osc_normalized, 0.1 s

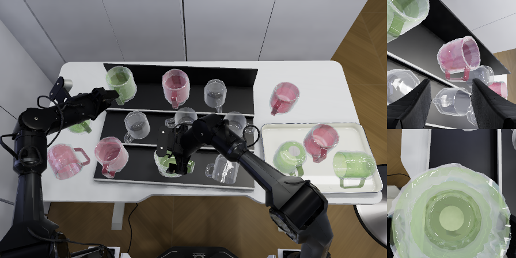R 285 83 138, 0 49 -87, 100 -2 -2, 86. L 400 248 276, 70 -44 -56, 16 -67 72, 39. Camera -7 -7 881, 46 3 -89, 2 -100 -2

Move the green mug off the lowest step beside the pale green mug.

[-0.001, 0.001, -0.004, 0.000, 0.000, 0.000, 0.10, 0.000, 0.000, 0.000, 0.000, 0.000, 0.000, 0.23]
